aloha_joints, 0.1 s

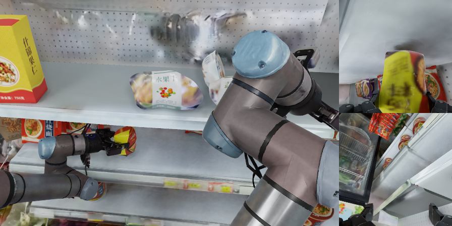R joints 58 -117 70 -93 -98 8, 343 -408 492, 56 -53 -64, 69 73 0, 88. L joints 78 -89 134 -204 -117 13, 535 205 87, 73 -62 -31, 66 75 4, 71. Camera -250 -248 877, 76 25 -59, 31 -95 0
[1.364, -1.556, 2.331, -3.560, -2.037, 0.223, 0.81, 1.015, -2.038, 1.227, -1.616, -1.718, 0.141, 1.00]

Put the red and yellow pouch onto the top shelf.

[1.364, -1.569, 2.324, -3.542, -2.037, 0.223, 0.35, 1.015, -2.038, 1.227, -1.616, -1.718, 0.141, 1.00]
